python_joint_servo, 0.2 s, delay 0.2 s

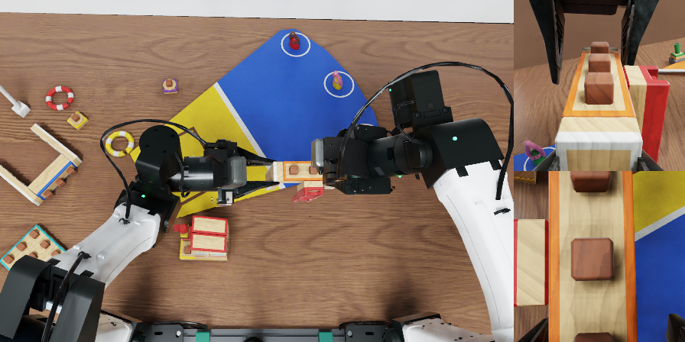R joints 13 82 78 -67 -31 -80, 276 -103 231, 18 55 -82, 97 5 25, 53. L joints -20 85 34 42 69 19, 266 -3 226, 5 -100 -5, -98 -4 -20, 31. Camera 15 40 893, 36 -3 -93, 0 -100 3
right.servo_j([0.220, 1.425, 1.359, -1.172, -0.538, -1.397])
right.gripper.move(0.053)
left.servo_j([-0.341, 1.478, 0.601, 0.736, 1.196, 0.337])
left.gripper.move(0.031)

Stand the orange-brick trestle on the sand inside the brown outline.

right.servo_j([0.227, 1.427, 1.327, -1.165, -0.528, -1.369])
right.gripper.move(0.054)
left.gripper.move(0.021)
